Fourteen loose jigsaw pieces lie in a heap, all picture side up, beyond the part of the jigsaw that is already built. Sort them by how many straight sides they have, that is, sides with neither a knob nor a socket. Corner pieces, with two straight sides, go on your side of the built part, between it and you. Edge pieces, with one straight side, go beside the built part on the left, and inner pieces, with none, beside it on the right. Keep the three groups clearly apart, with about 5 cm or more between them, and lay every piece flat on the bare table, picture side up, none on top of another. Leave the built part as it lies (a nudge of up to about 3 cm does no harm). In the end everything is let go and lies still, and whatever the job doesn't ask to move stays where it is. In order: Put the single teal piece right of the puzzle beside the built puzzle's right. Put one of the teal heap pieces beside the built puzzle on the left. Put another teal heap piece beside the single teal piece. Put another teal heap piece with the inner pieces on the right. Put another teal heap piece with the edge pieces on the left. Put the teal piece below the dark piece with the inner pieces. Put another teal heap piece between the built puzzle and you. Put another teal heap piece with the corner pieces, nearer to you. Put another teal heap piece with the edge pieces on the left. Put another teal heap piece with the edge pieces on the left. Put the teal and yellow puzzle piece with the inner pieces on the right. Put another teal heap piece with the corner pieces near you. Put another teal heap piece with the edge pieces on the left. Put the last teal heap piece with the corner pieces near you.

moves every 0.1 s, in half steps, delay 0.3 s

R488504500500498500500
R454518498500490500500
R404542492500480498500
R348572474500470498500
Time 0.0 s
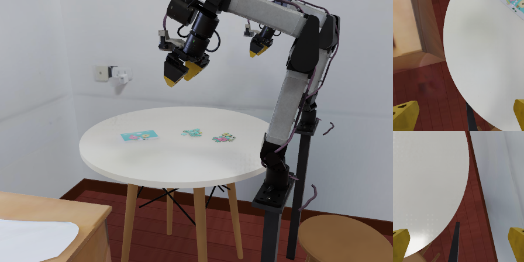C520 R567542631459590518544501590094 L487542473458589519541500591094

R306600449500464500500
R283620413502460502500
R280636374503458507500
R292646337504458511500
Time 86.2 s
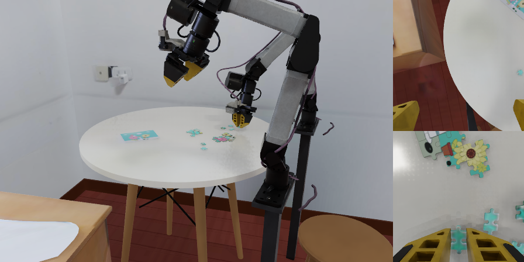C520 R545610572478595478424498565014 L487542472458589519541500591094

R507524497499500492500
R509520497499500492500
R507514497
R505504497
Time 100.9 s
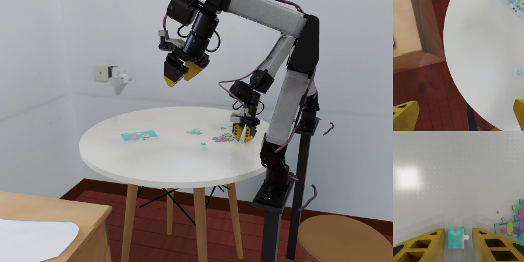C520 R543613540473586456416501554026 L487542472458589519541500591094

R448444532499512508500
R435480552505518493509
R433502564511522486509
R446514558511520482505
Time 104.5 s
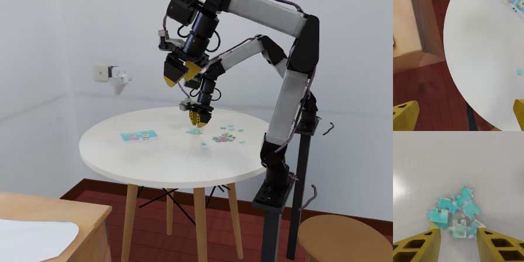C520 R500609572472595484448499585034 L487542472458589519541500591094

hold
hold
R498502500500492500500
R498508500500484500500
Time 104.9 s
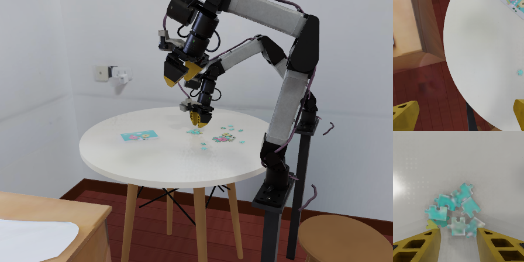C520 R500609572473595484447499585034 L487542472458589519541500591094

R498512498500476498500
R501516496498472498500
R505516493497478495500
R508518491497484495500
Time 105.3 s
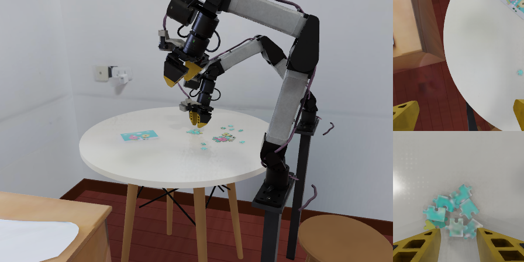C520 R499609572473595484444498583034 L487542472458589519541500591094

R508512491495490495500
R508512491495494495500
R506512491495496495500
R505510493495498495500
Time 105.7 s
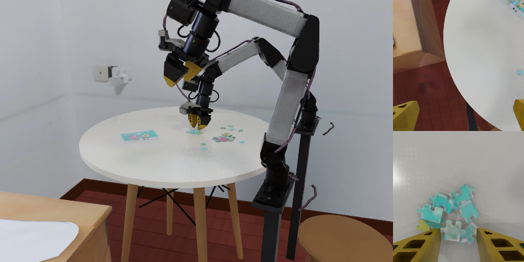C520 R499612573476596483436498577034 L487542472458589519541500591094

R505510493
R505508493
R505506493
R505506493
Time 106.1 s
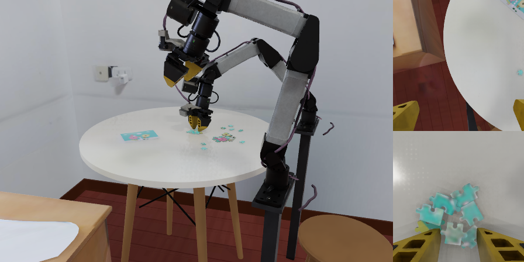C520 R500613573478596482435499576034 L487542472458589519541500591094

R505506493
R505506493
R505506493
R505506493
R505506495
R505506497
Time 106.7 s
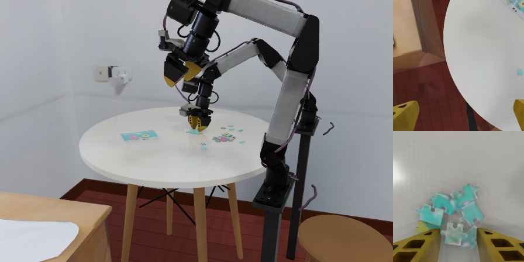C520 R500613573478596481435500576034 L487542472458589519541500591094

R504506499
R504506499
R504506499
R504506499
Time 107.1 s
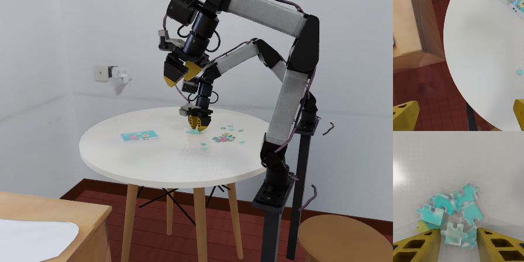C520 R500613573478596480435501576034 L487542472458589519541500591094

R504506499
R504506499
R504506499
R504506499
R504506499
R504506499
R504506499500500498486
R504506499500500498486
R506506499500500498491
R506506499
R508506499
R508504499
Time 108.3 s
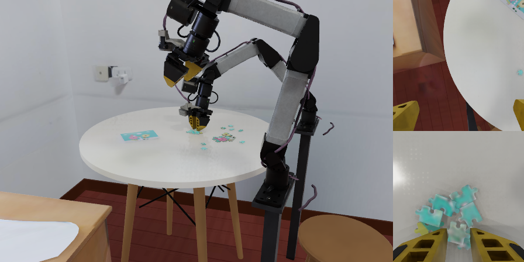C520 R499613573477595480435501576021 L487542472458589519541500591094

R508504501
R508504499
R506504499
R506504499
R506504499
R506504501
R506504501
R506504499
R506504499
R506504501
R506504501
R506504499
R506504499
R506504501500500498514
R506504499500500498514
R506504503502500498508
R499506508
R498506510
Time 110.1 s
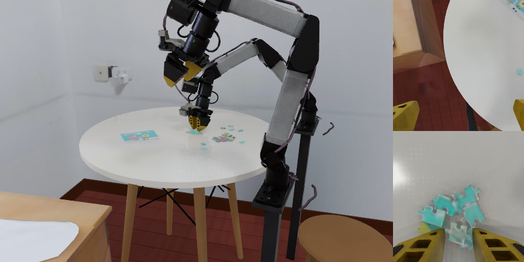C520 R500613572479595479435502576030 L487542472458589519541500591094

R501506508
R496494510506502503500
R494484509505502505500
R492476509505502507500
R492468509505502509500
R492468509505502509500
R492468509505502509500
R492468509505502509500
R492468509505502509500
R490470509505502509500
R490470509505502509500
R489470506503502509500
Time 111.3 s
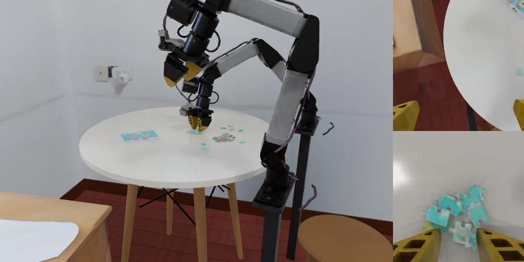C520 R500613572478595478435503576034 L487542472458589519541500591094

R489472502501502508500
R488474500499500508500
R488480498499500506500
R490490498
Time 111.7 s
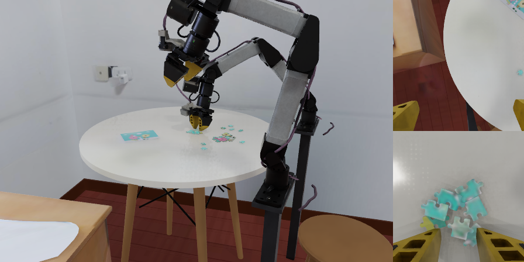C520 R501612573478596481435500576034 L487542472458589519541500591094

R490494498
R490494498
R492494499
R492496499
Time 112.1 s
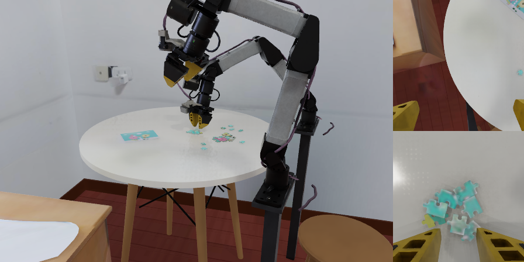C520 R500610573477595481435499576034 L487542472458589519541500591094

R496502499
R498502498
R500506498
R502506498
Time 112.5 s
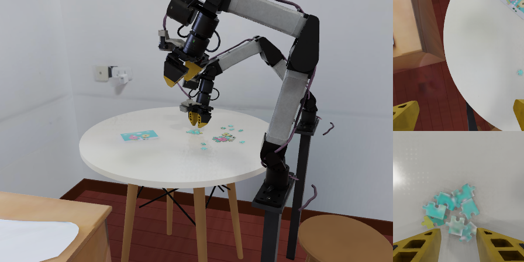C520 R499609573475595481435498576034 L487542472458589519541500591094

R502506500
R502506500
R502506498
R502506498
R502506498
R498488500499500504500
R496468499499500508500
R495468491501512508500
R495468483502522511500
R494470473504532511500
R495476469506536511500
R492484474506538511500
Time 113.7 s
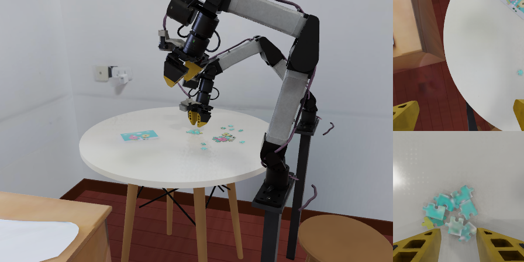C520 R499608572474595481437498578034 L487542472458589519541500591094

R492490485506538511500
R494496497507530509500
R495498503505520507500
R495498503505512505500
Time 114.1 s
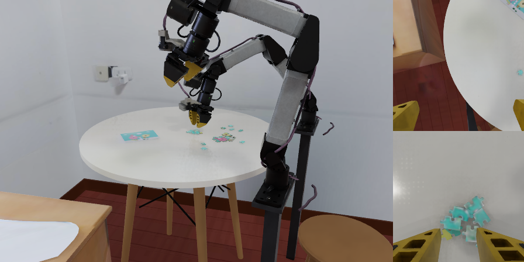C520 R499607566470594487448495585034 L487542472458589519541500591094

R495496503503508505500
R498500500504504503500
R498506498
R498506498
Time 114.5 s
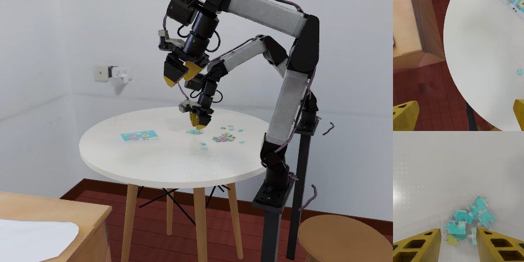C520 R499608565468594491456493589034 L487542472458589519541500591094

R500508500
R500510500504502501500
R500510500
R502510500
